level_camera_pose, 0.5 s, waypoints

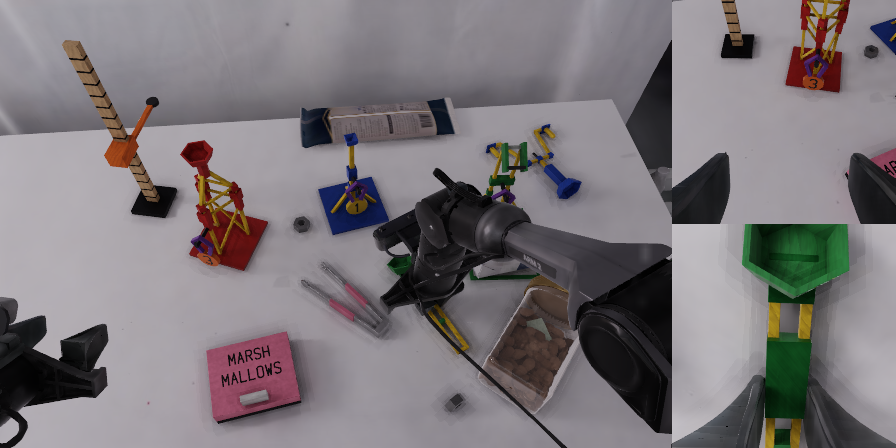R 106 692 346, 0 100 0, 87 0 49, 20. L -298 495 219, 12 61 78, 99 0 -15, 60. Camera 707, -3 82 58, 100 4 0
R526673337500600500587500549020 L426624305512561578599500485060

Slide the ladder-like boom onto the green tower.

R528660340498600507588498547018 L426624305512561578599500485061
